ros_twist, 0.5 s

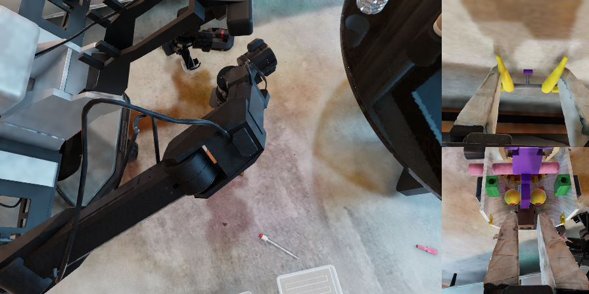R 328 45 279, 5 18 -98, -97 25 0, 16. L 115 439 21, -27 43 -86, -85 -53 0, 54. Camera 298 -308 987, 0 33 -94, 100 0 0

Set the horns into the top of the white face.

right_twist: {linear: {x: -0.106, y: -0.083, z: -0.023}, angular: {x: 0.12, y: 0.15, z: 0.25}}
right_gripper: {position: 0.014}
left_twist: {linear: {x: 0.048, y: -0.081, z: 0.115}, angular: {x: -0.13, y: 0.04, z: -0.18}}
left_gripper: {position: 0.013}
